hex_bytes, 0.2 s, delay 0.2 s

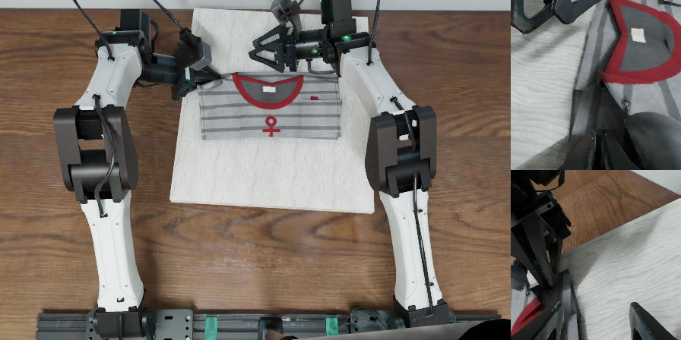R 8 772 537, -96 26 8, 19 44 88, 43. L -80 798 481, 88 47 11, 14 -3 -99, 6. Camera 904, 1 95 33, 100 -1 0

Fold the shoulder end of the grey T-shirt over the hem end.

7C37F56B07767BD83B8488337BB70E8E07F476AA10
